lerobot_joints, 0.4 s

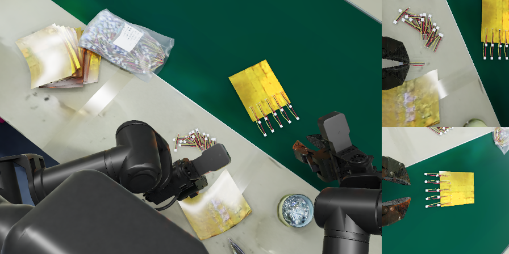R joints -20 -27 32 -88 12 43 51, 469 -149 108, 24 44 -87, 88 -48 0, 23. L joints 6 10 -35 -109 37 71 38, 258 9 51, 30 -14 -94, -43 -90 -1, 5. Camera 155 -38 1164, 17 12 -98, 60 -80 0
{"right_j1.pos": -19.5, "right_j2.pos": -26.6, "right_j3.pos": 31.6, "right_j4.pos": -87.8, "right_j5.pos": 11.8, "right_j6.pos": 43.1, "right_j7.pos": 51.2, "right_grip.pos": 25, "left_j1.pos": 5.9, "left_j2.pos": 10.4, "left_j3.pos": -35.2, "left_j4.pos": -108.8, "left_j5.pos": 37.2, "left_j6.pos": 71.2, "left_j7.pos": 37.9, "left_grip.pos": 5}

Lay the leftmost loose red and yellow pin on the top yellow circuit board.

{"right_j1.pos": -19.5, "right_j2.pos": -26.6, "right_j3.pos": 31.6, "right_j4.pos": -87.8, "right_j5.pos": 11.8, "right_j6.pos": 43.1, "right_j7.pos": 51.2, "right_grip.pos": 26, "left_j1.pos": 0.7, "left_j2.pos": 7.3, "left_j3.pos": -49.0, "left_j4.pos": -100.1, "left_j5.pos": 38.3, "left_j6.pos": 66.1, "left_j7.pos": 41.2, "left_grip.pos": 1}
